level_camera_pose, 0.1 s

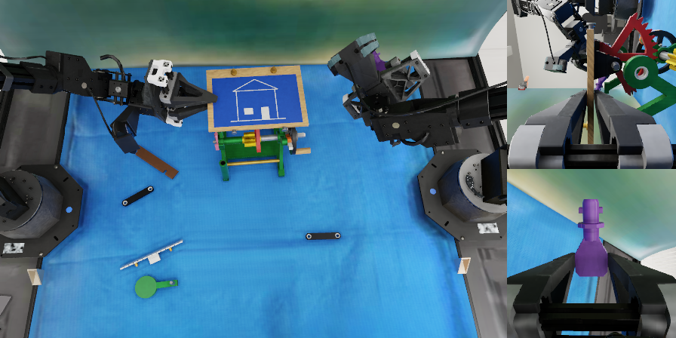R 262 598 441, 27 48 84, 69 -70 18, 31. L -81 563 350, 98 1 -18, -1 100 0, 6. Camera 771, 0 93 36, 100 0 0
R566649360527548584569430518031 L480641337598501482499600500006

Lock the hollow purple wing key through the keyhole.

R564649360520542589556421525019 L480640338598500483500600501000
